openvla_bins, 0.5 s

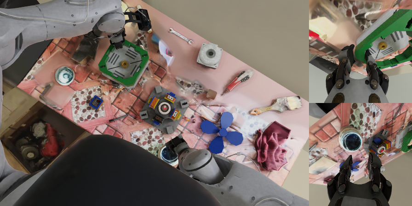R 70 141 961, -20 -11 97, -49 -85 -19, 47. L -127 -216 1065, 0 15 99, 27 95 -15, 28. Camera 1078, 0 -15 -99

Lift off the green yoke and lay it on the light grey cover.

107 100 145 145 181 83 100 128 131 146 128 130 128 92
